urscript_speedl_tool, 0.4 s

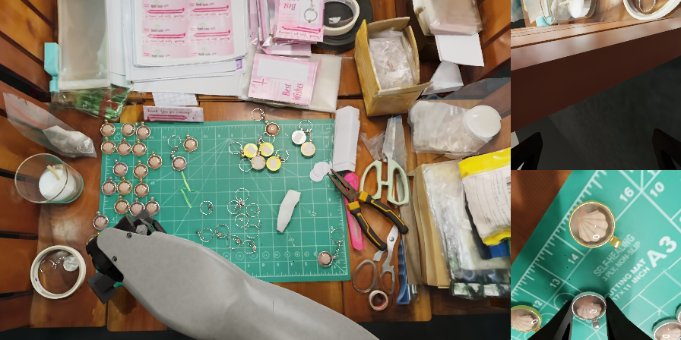R -154 732 16, 0 100 1, -65 0 76, 26. L -463 599 -89, 1 62 79, 0 79 -62, 89. Camera 744, 2 98 21, 100 -2 0

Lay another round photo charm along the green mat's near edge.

speedl(in_tool([-0.039, -0.071, -0.055, -0.02, 0.02, -0.15]), a=5) # right
rq_move(200) # right
speedl(in_tool([0.000, 0.000, 0.000, 0.00, 0.00, 0.00]), a=5) # left
rq_move(3) # left
